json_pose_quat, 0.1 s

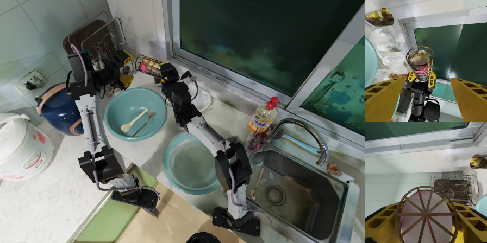R 450 192 369, 80 58 12, 6 11 -99, 61. L 390 305 414, 81 -53 -24, 19 -16 97, 86. Camera -118 -31 981, 49 13 -86, 24 -97 -1
{"right": {"position": [0.450, 0.192, 0.369], "rotation": [0.674, -0.584, 0.318, -0.321], "gripper": 0.061}, "left": {"position": [0.390, 0.305, 0.414], "rotation": [0.535, 0.699, 0.365, 0.303], "gripper": 0.086}}

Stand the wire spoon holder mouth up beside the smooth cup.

{"right": {"position": [0.446, 0.193, 0.379], "rotation": [0.681, -0.578, 0.314, -0.322], "gripper": 0.019}, "left": {"position": [0.392, 0.307, 0.412], "rotation": [0.535, 0.699, 0.368, 0.301], "gripper": 0.088}}
